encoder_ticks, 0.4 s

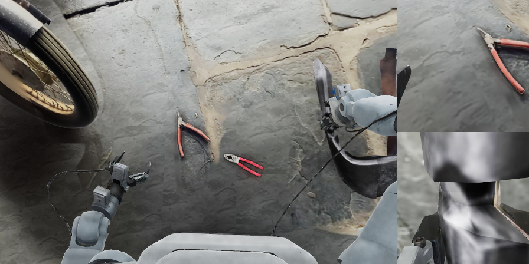R joints 21 56 -126 65 132 -27 -1, 444 -379 80, -1 1 -100, 15 -99 -1, 40. L joints 117 -61 -48 -114 -23 8 18, 306 318 232, 79 -24 -57, -30 -95 0, 101. Camera 159 -5 1310, 21 10 -97, 2 -100 -10
2289,2681,616,2792,3545,1742,2034,40,3375,1354,1505,746,1789,2137,2252,101

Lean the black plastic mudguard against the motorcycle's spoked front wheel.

2406,2625,589,2893,3589,1741,2026,0,3375,1354,1505,746,1789,2137,2252,101
